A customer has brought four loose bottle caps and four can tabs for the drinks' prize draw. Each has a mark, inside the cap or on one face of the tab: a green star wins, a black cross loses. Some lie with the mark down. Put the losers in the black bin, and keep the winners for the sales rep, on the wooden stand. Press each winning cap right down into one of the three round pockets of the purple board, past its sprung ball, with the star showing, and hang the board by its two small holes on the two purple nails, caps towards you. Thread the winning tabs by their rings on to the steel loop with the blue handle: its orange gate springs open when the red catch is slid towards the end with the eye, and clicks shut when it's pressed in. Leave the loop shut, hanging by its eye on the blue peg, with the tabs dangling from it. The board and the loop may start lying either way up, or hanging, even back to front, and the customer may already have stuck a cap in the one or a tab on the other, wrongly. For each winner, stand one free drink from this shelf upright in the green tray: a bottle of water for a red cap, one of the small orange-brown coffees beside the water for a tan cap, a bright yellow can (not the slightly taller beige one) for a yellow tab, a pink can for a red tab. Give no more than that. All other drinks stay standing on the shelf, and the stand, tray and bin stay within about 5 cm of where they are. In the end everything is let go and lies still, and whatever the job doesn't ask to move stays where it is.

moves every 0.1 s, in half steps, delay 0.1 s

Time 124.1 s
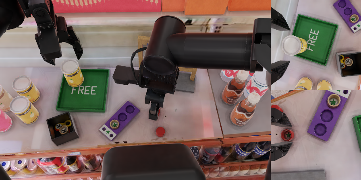C561 R502713343500600500528500596033e561612316 L430683377501600500403501477074e397620311

R500500500500500498489
R500500500500500500489
R502500502500502500489
hold
hold
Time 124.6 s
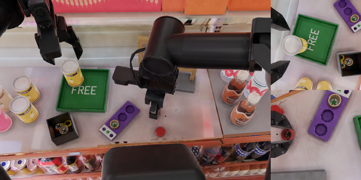C561 R502713343500600500528500596029e561611315 L430683378501600500403501477074e397620311

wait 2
R500488502
R498476500
R478460503500492502490
R456452506500486502490
R418462510500474502490e429472493
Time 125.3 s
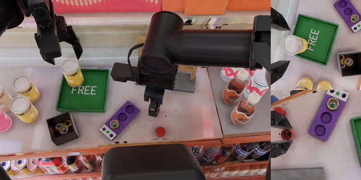C561 R501707344500600499526500597029e558609315 L430683378501600500403501477074e397620311

R392476512500464500490e405480495
R413488507502470498490
R441494503500480500490
R472496504500490502490
R492498502
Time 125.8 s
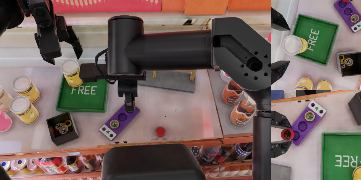C561 R481703346500600499503501600029e542605314 L430683378501600500403501477074e397620311

hold
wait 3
R500510502
R500518502
R502534502
R501544504
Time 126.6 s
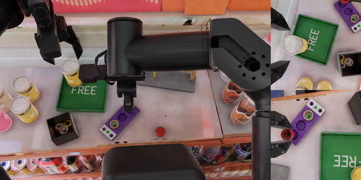C561 R481705346500600500502500600029e542606314 L430683378501600500403501477074e397620311

R502536502
R500524498e501530512
R498518498e500528510
R497522495
R499522494
